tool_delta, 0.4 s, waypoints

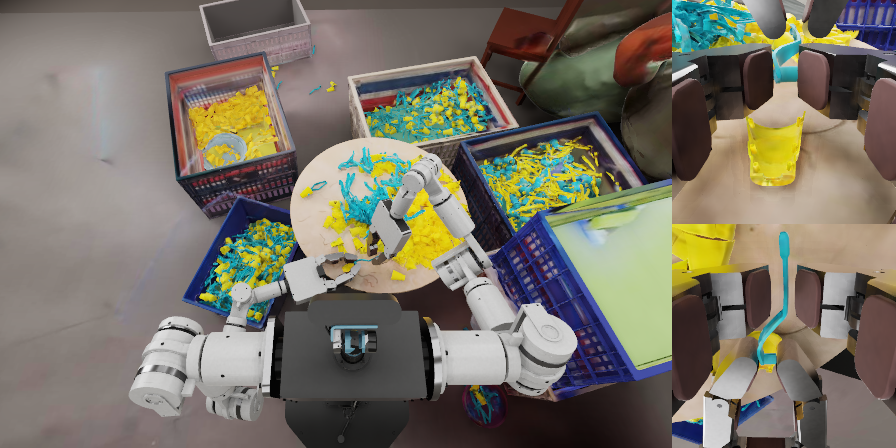R 134 1299 522, -18 97 -14, 39 -6 -92, 27. L 71 1311 507, 93 11 36, 37 -1 -93, 22. Camera 1354, -1 89 46, 100 1 0

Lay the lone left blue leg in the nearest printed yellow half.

R501500511500500500501 L500500500500500500499
